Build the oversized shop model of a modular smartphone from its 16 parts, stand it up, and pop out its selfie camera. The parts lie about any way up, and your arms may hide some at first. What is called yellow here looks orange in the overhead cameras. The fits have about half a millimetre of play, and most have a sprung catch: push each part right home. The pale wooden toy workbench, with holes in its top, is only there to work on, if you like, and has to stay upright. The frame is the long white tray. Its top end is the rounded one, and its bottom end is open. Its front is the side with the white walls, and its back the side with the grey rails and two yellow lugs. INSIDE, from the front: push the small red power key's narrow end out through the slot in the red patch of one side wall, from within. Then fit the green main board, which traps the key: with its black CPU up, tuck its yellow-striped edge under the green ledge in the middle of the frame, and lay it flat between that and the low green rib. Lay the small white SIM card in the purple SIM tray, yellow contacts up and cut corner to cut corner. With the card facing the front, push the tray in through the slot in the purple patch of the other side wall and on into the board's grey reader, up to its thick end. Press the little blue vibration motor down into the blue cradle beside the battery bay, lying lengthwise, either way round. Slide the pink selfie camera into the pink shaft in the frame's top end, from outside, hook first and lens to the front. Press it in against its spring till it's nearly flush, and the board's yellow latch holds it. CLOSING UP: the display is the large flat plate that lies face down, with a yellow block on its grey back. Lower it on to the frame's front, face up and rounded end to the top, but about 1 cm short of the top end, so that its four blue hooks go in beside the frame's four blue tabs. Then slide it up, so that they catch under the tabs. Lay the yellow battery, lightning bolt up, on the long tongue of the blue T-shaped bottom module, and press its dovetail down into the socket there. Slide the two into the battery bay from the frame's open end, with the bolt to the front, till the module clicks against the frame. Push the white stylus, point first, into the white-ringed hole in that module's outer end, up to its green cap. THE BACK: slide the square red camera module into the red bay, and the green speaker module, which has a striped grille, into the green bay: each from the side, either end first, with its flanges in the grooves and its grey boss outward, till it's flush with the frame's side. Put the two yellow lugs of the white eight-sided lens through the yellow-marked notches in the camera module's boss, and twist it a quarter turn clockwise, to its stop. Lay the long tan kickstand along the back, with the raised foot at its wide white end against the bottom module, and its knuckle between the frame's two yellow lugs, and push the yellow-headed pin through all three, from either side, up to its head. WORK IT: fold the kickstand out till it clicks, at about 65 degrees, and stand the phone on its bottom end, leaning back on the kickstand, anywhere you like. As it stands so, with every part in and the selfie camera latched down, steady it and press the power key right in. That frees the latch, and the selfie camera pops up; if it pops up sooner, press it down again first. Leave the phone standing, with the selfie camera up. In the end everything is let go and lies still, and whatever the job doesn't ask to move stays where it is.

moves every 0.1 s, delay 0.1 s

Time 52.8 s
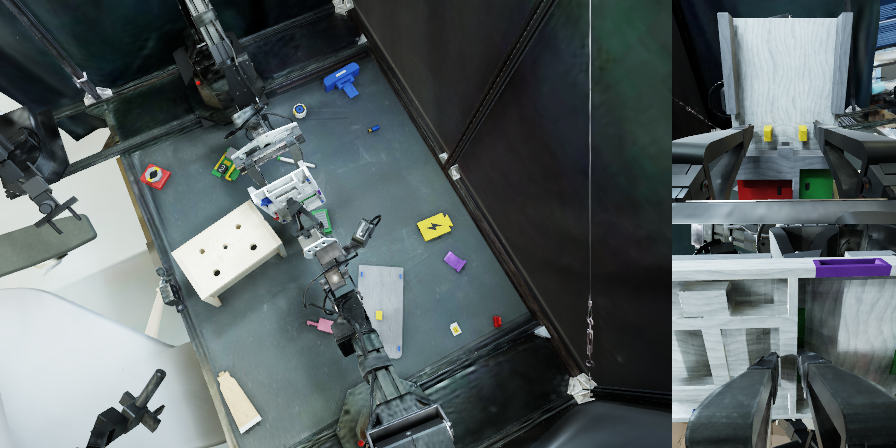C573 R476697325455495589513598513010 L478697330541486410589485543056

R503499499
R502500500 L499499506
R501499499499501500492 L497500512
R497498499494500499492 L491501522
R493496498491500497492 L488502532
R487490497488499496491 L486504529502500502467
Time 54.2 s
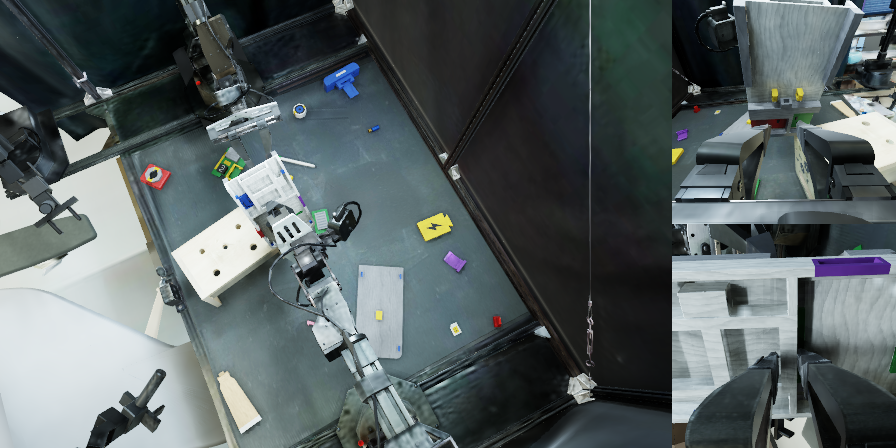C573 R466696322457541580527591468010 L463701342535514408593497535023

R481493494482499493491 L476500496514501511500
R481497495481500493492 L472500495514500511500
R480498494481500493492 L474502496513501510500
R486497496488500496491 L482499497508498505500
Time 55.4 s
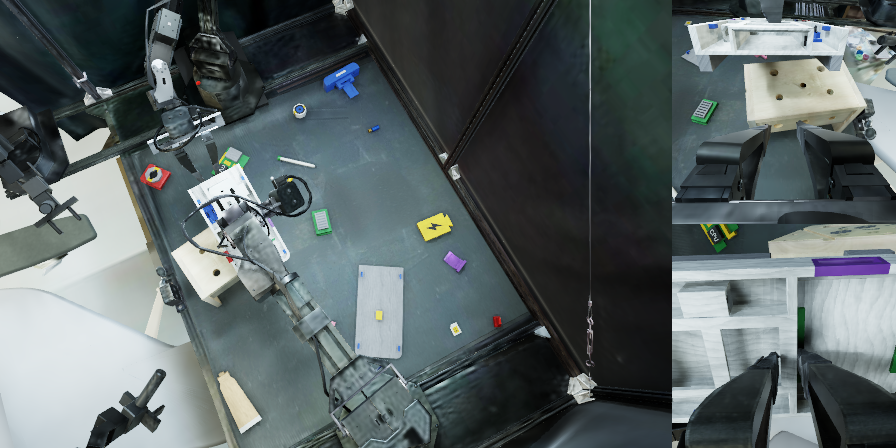C573 R449701315478591535547541422010 L435709341536558427588506548023

R481510491481501490492 L495497496500498496500
R482510492482501490492 L499496496500500497500
R483511492484501490491 L499495496
R484509491486500491491 L500495496
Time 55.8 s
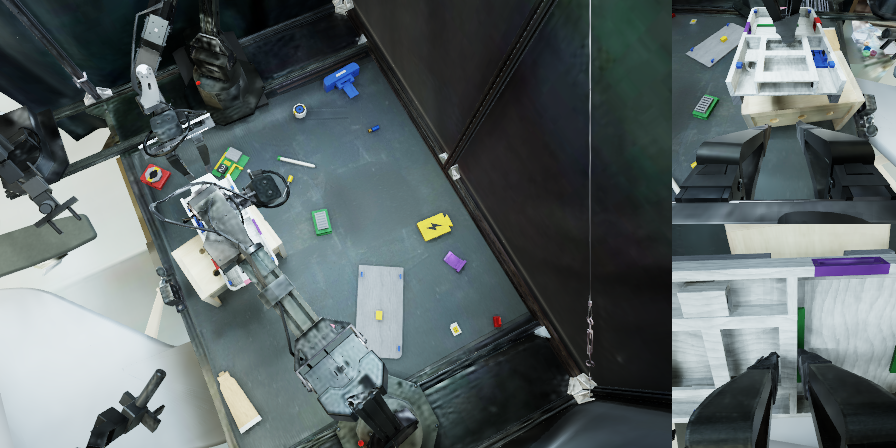C573 R442707314491599512550515415010 L432709341540558429586502550023

R489503493491500495491 L500495497
R493502494495501497491 L499495496
R496501495497501499491 L500495497
R496502495 L500495497
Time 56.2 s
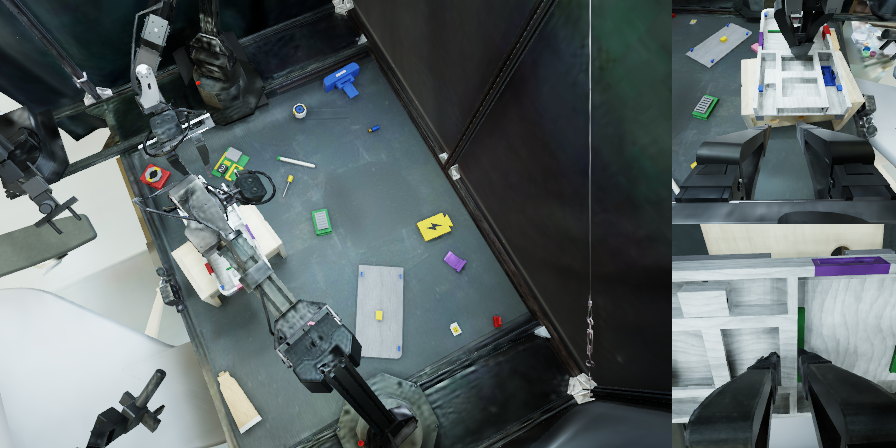C573 R439712312499600501551501414010 L432709340540558429586503550023

R497500496499501500492 L499495496
R497500494498501499491 L500495497
R498500495 L500495497
R498498495 L500496497
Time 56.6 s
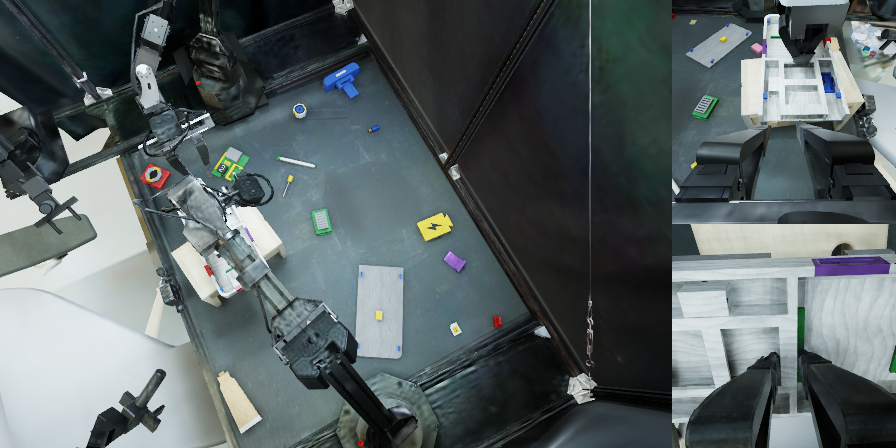C573 R438715311501600498551498414010 L432709340540558429586502550023

R498498497 L500496497
R498499496 L500496497
R499499495 L500495497
R500495495 L500496497
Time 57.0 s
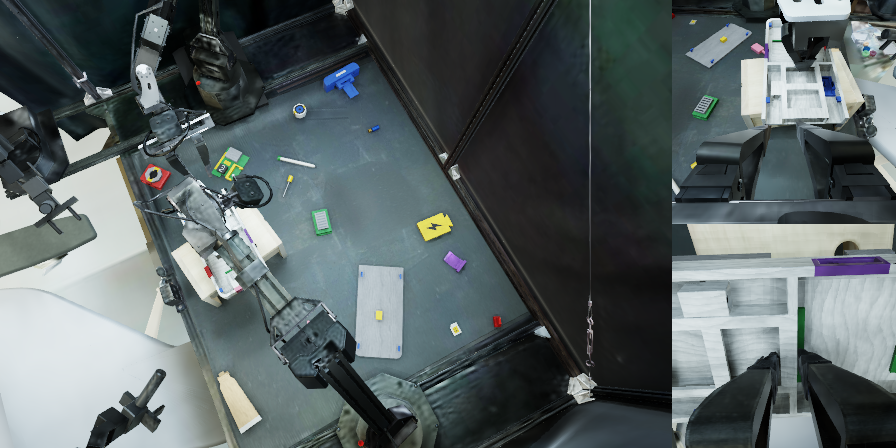C573 R437717311501600498551498414010 L432709340540558429586502550023

R500494495 L500495497
R500493496 L500496497
R500493496 L499496497
R500492496 L500496497
R500492496 L499495496
R501492496 L499496497
R501491497 L499496497
R500492496 L500496497
R500492496 L500496497
R500492496 L500496497
R500492496 L500496497
R501492497 L500497497
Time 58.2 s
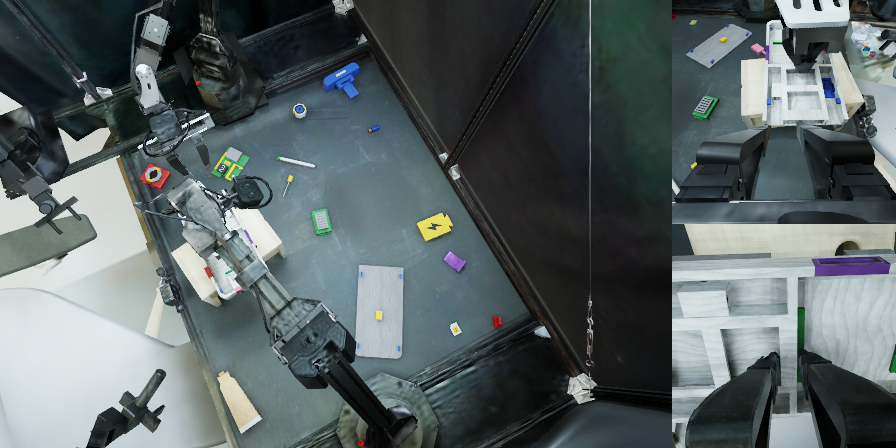C573 R437717311501600498551498414010 L432709340540558429586502550023

R500491496 L500498498
R500492496 L499497498
R500492496 L500498499
R500492496 L500497498
R500492496
R500492496 L499498499
R500492496
R500492496 L500498499
R501491496 L500499499
R500492496 L500498499
R499493496
R500495495
R499499495
R499501494 L500498499
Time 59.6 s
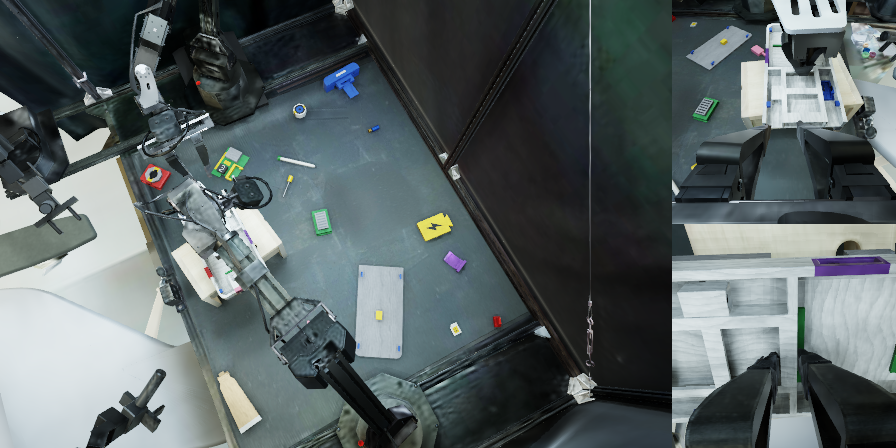C573 R437718311501600498551498414010 L432708340540558429586502550023

R498498495 L500499499
R498495495
R499496494
R499498494
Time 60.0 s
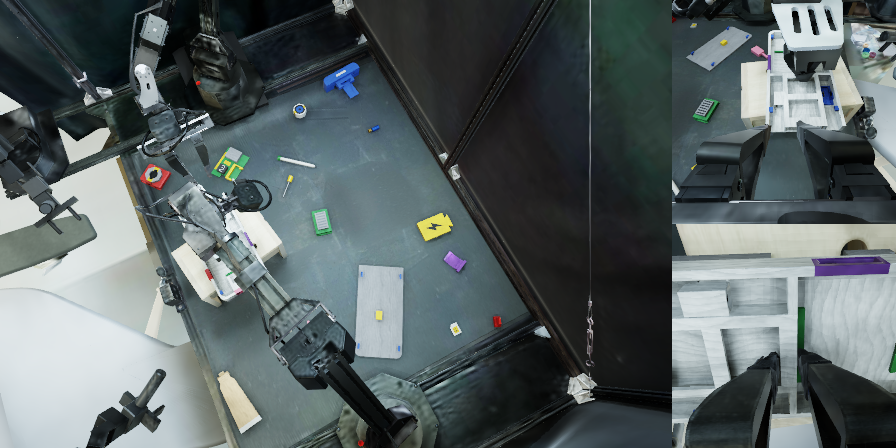C573 R436721311501600498551497414010 L432708340540557429587502550023

R499500494500502500491
R499502494
R499501494
R498501493
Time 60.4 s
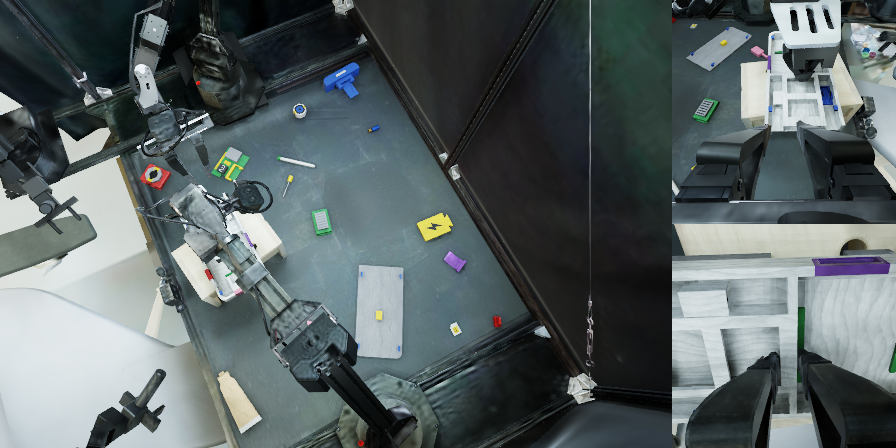C573 R436721311500600499550499413010 L432708340540557428587502550023

R499500495
R498501494
R498501494
R498501494
R499501494
R498501494
R498501494
R498501494
R498501494
R499502494
R498501494
R498501494
R498501494
R498502494
R499501494
R499502494499500499517
R498501494499500499517
R498501494499500499514
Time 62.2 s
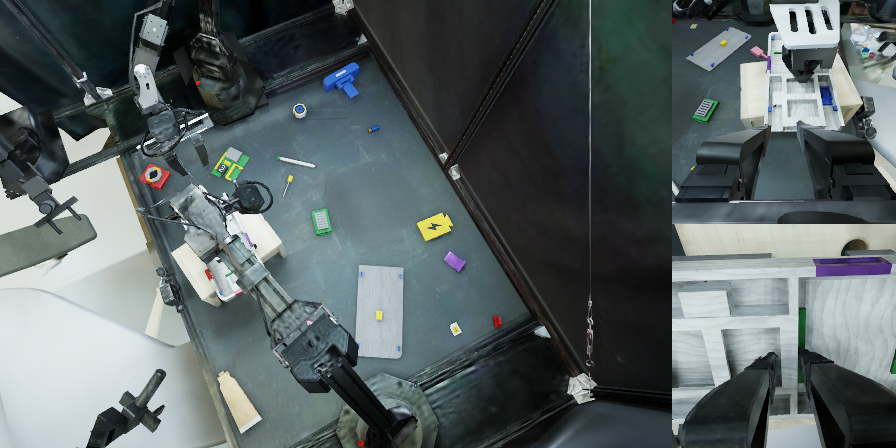C573 R436721311500600499550500413018 L432708340540557428587502550023

R499501493
R499499494
R500497495
R502497496
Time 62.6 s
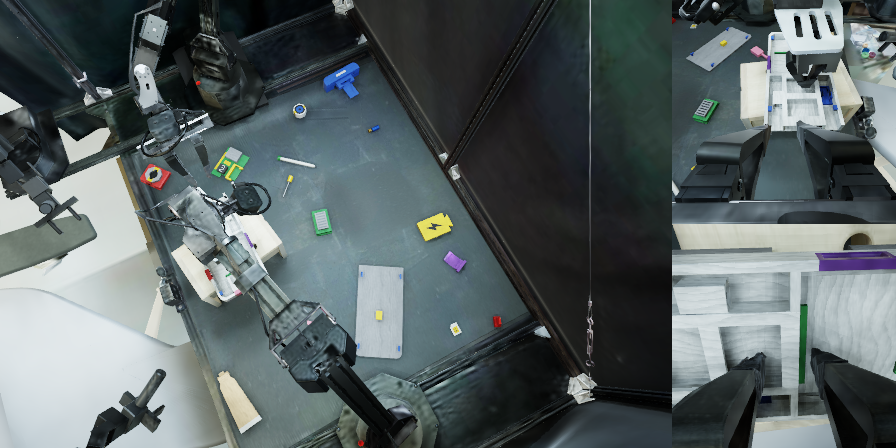C573 R436722310500600499550499414026 L432708340540557428587502550023

R502491496
R501486496
R502479497
R504473497500500501500
R515477496501497502518
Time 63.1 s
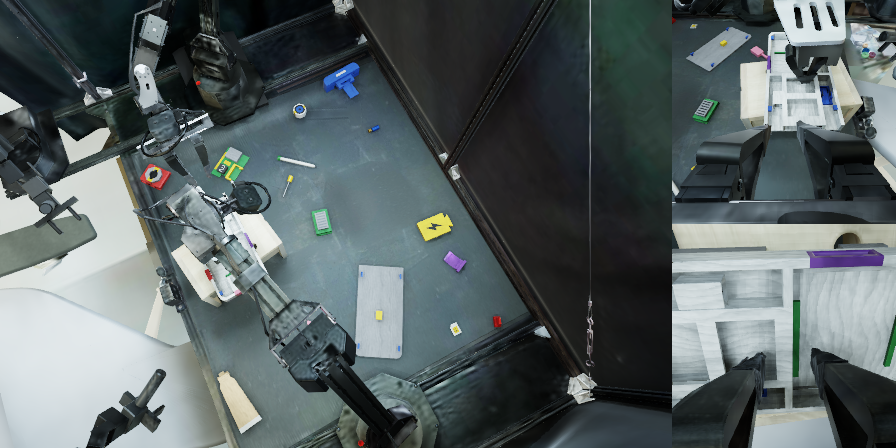C573 R436719309501600497550497414026 L432708340540557428587502550023

R525481495502494503518
R536486493502493504510
R542491491503493504500
R532493493502496503500
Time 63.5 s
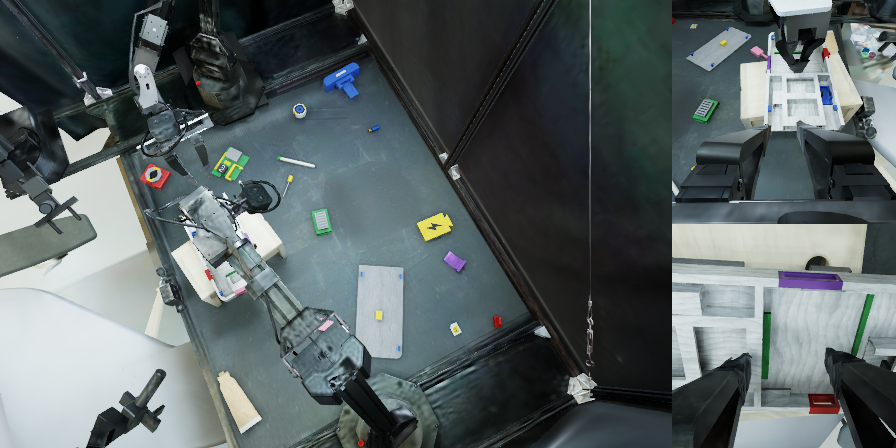C573 R444717307499600498559499419044 L432708340540557428587502550023

R532494492502496503500
R536496489502494503500
R537495490503495503500
R539497491503496503500 L502501496
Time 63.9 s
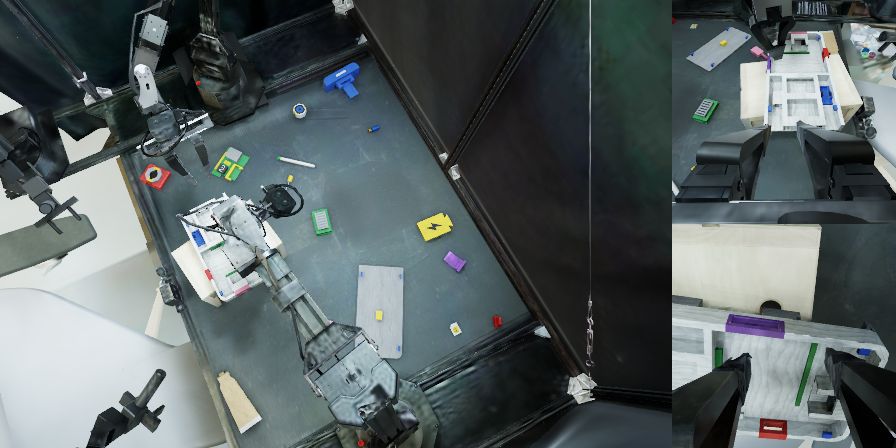C573 R455718304496600499565502424044 L432708340540557428587502550023

R541498489503495503500 L504501493
R538499489503495503500 L505501492
R539499489503496502500 L508501488
R540500489503496502500 L509502483
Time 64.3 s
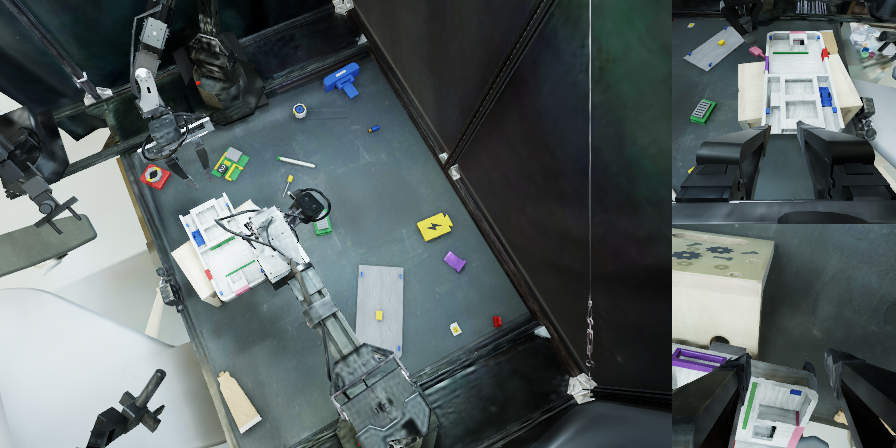C573 R468718301493600503571507430044 L432709338540558428587502550023

R542501488504495502500 L511503481
R530500492503498502500 L509501487
R530501491503499501500 L508501486
R534503489503497501500 L509501483
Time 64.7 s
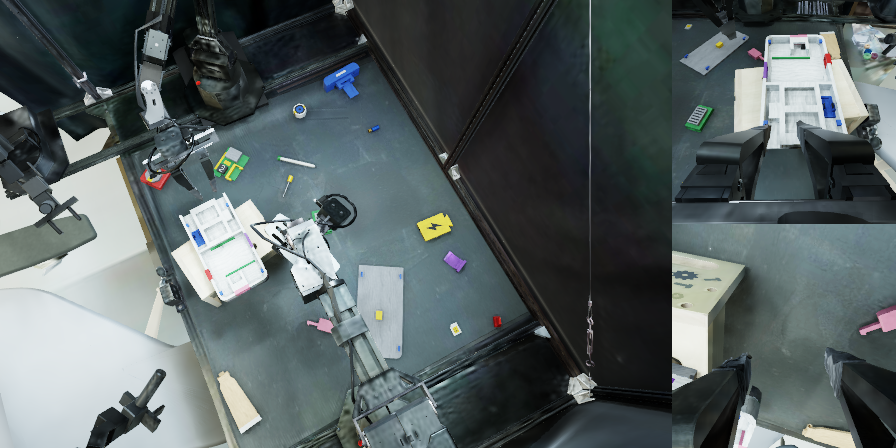C573 R480719298491599506575511435044 L435711332540558429587502550023

R541503488503497501500 L511502481
R530502492 L509500487
R529503492502500501500 L508501487
R532505489503499501500 L509501484
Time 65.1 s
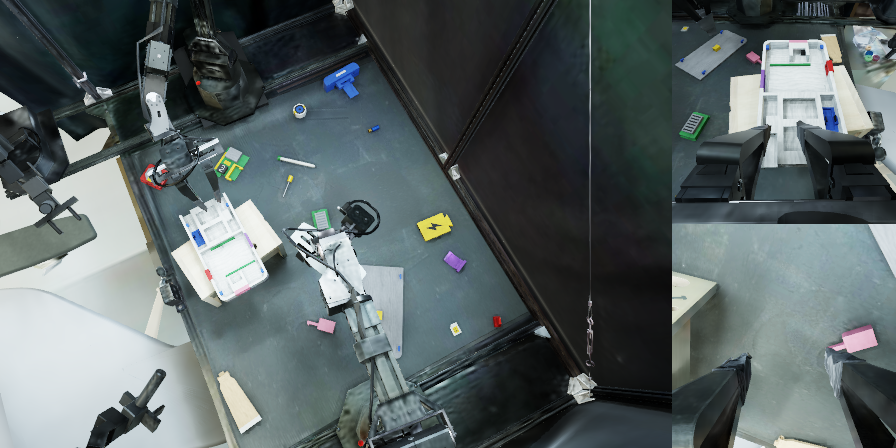C573 R491720295489599509578514439044 L437712327540558429587502550023

R540506488504500501500 L511501482
R529504492503501500500 L509499487
R529504491503501500500 L507498491
R532505489503500500500 L506498493
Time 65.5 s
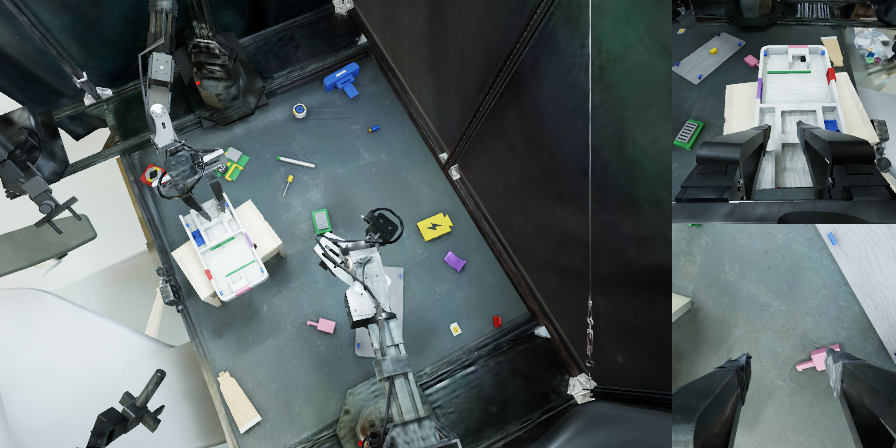C573 R502722293489598514579517441044 L439714322540558429587502550023

R537506489503501499500 L506498493
R540507489504502499500 L505498495
R538508487504502499500 L504497498
R541509487504503498500 L504497499
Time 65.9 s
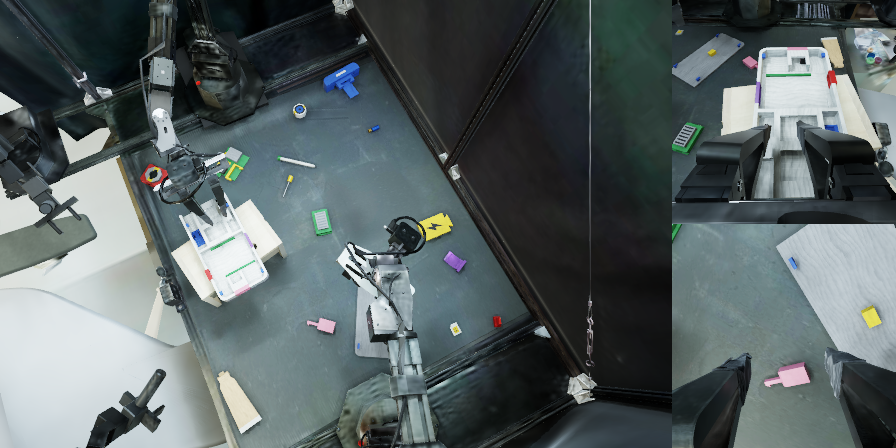C573 R515724290490598519580519443044 L440714320540558429587501550023

R527507490502503499500 L503497499
R527507491502503499500 L503497499
R531508489502503498500 L503496499
R539509488503505498500 L503496500
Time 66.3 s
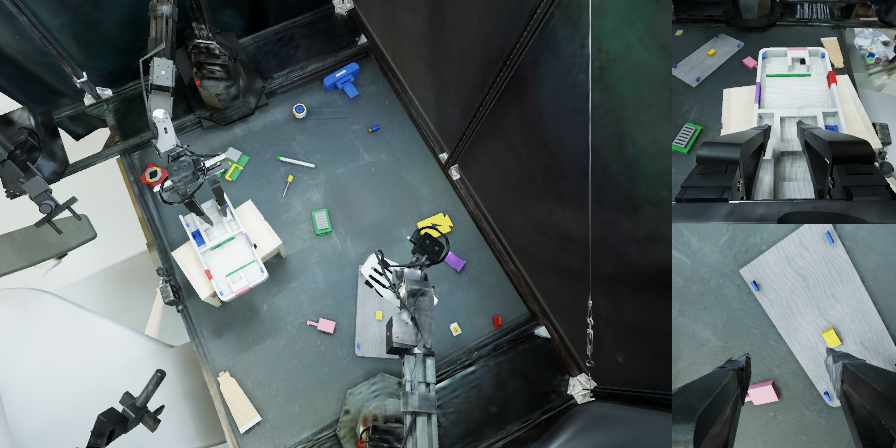C573 R526726287493597524580520443044 L440714320540558429587501549023

R527507491502504499500 L503496500
R527507491502504498500 L503497500
R530509490502503497500 L503496499
R539510487503505497500 L502497500
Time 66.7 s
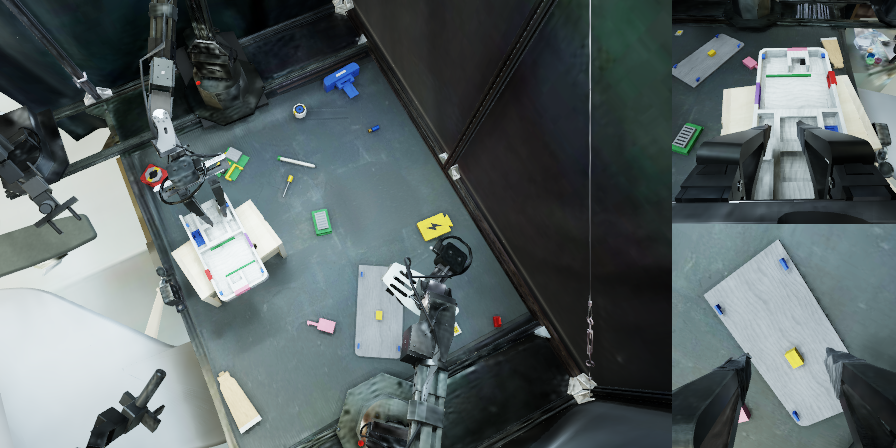C573 R537728284497596528579519442044 L440714320540558429587501549023

R527508490501504498500 L503496500
R527508490501504498500 L503497500
R530509490501503497500 L503497500
R536510488502505496500 L503497500
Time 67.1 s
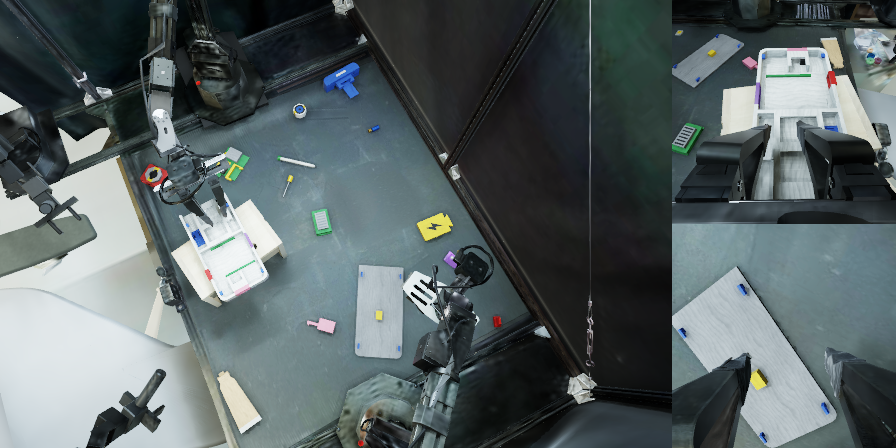C573 R548730282502595531579517441044 L440714320540558429587501549023

R537511488501505496500 L503497500
R537512488500504496500 L502497500
R539512488501504495500 L502496500
R525510490500503498500 L502497500
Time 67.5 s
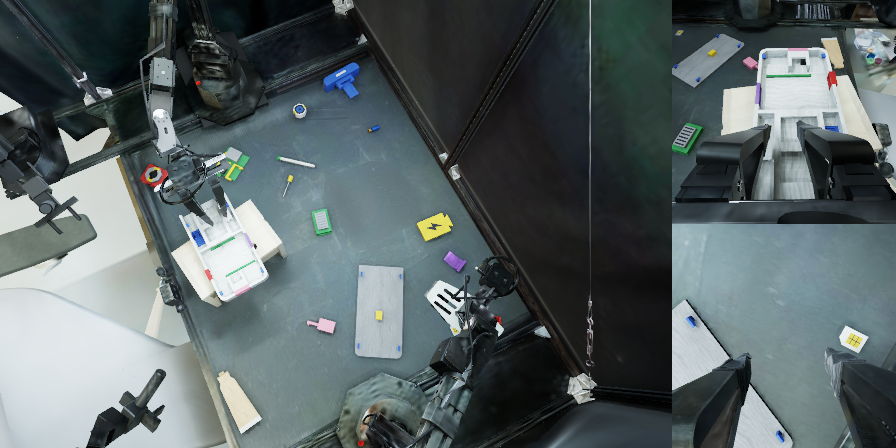C573 R562733278511594534578513439044 L441714320540558429587501550023

R526510490500503497500 L501497500
R530511489499501496500 L501498500
R537512487499502495500 L500497499
R526509490499503497500 L501498500
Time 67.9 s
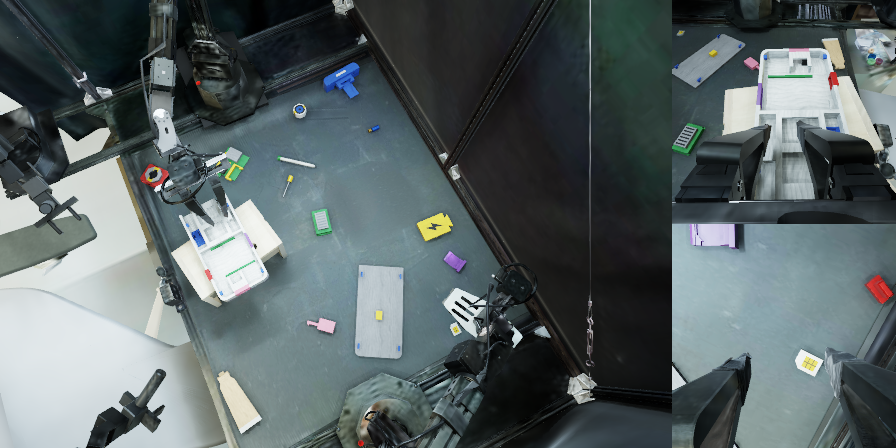C573 R573735275517593534579508439044 L441714320540558429587501550023

R527508492500502497500 L500498500
R530509493500501496500
R533508491500502496500
R528506494500502496500 L500498500
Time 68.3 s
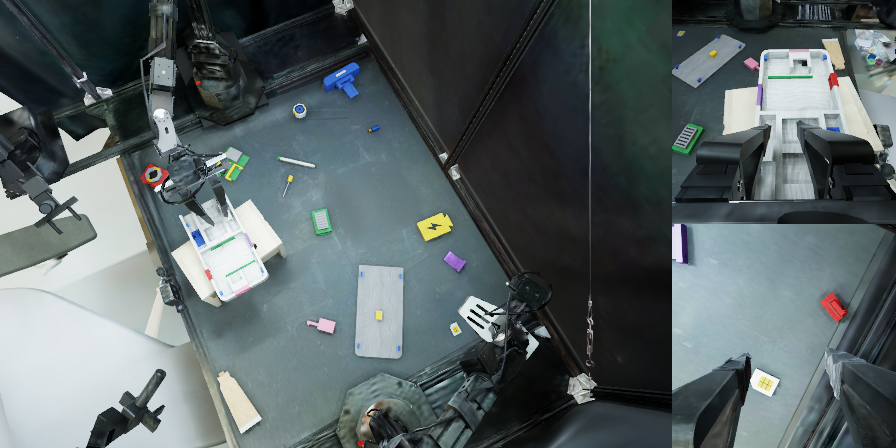C573 R582739272522592533580503439044 L441714320540558429587501550023

R521507497
R516509500 L500497500
R513509501500501499500
R511507501
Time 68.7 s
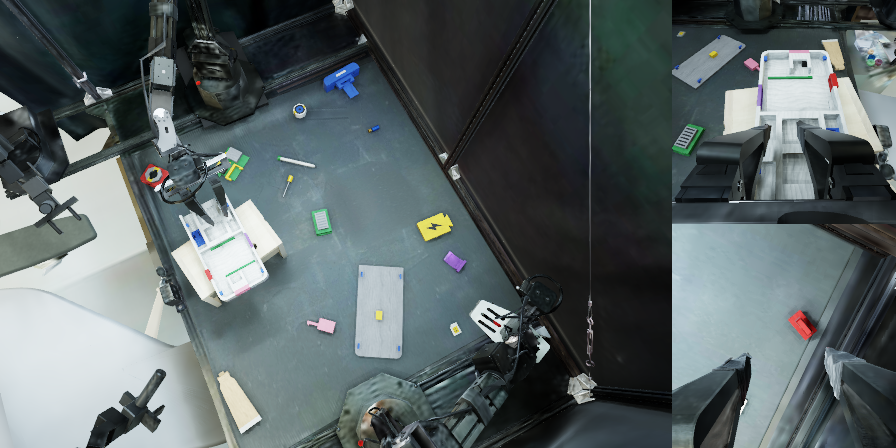C573 R589742271525591532580500440044 L441714320540557429587501550023

R509506501
R508504500
R507504501
R505506502
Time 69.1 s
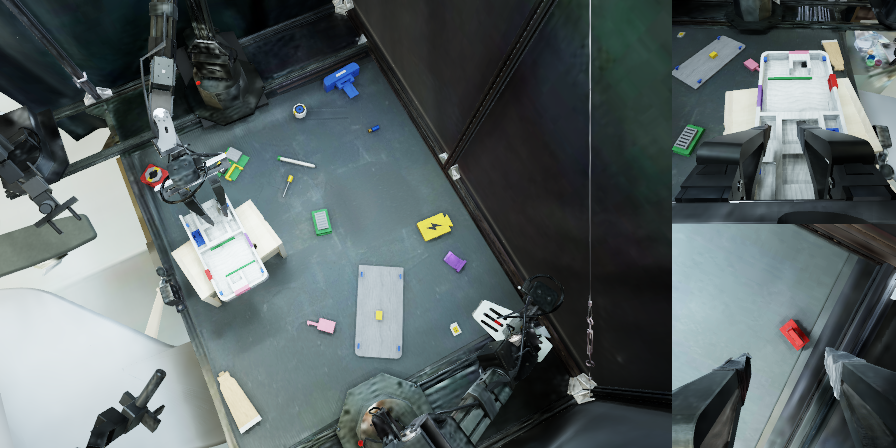C573 R591744271526591532580498440044 L441713320540557429587501550023

R505507503
R504505502
R503502501
R502500501
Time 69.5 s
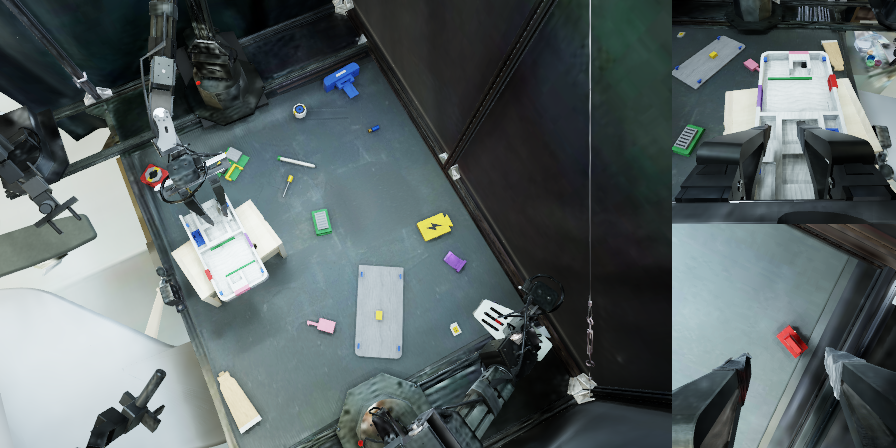C573 R592746272526591532580498440044 L441713320540557428587502550023

hold
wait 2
R501500501503504500495 L500502499
R501498502506506498495 L501504499
R498498501510510497500 L502508498
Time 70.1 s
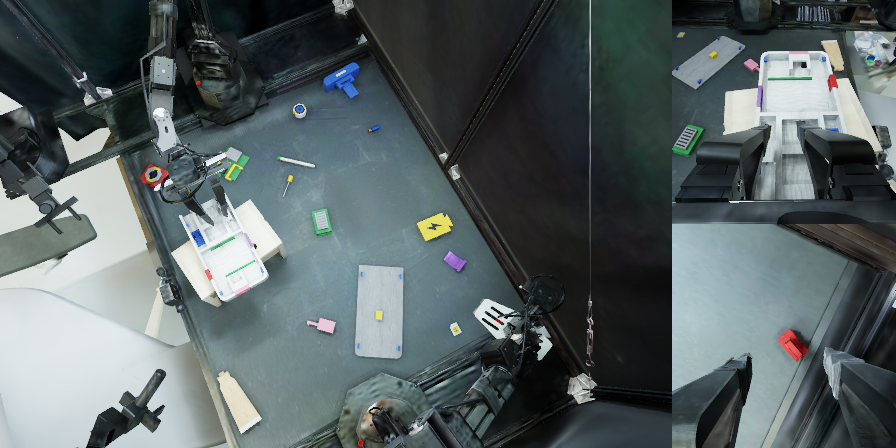C573 R593746273527590533579499438041 L441713320540557428587502550023

R495498498513515496500 L502512498
R494498498514517495500 L502516498
R494499498514517494500 L502518499
R494499499511514495500 L502519500
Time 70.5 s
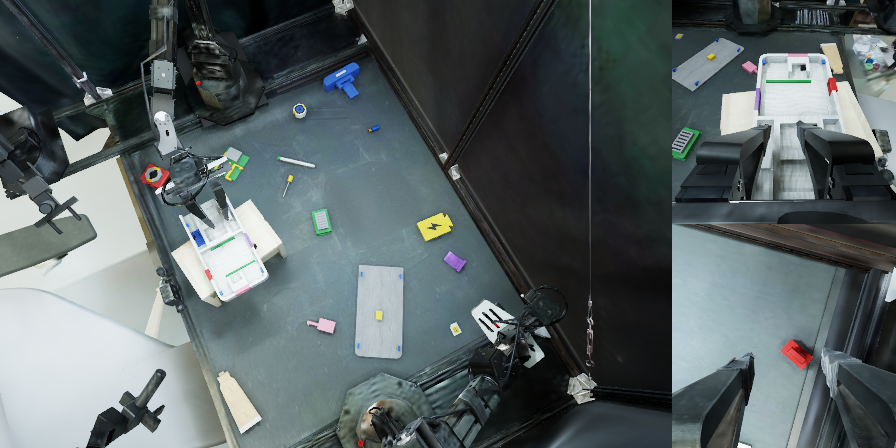C573 R592745273539582541567505426040 L441714318540556427587503550023

R493500499509511496500 L502520501
R493501499507510497500 L502517501
R493503498507510497500 L502514502
R493502499507513496500 L501511503
